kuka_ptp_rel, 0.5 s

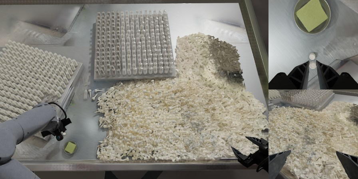R joints -5 40 -5 -99 62 11 63, 252 -491 205, 69 43 -59, 50 -86 -4, 82. L joints 131 55 -87 -107 -3 -24 -24, 350 332 44, 1 0 -100, -50 87 0, 12. Camera 66 -44 1157, 42 0 -91, 0 -100 -1

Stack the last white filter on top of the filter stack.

L: PTP_REL {A1 3.14, A2 -0.31, A3 -0.78, A4 -0.20, A5 0.99, A6 2.74, A7 1.22}
L: GRIP(6.8)
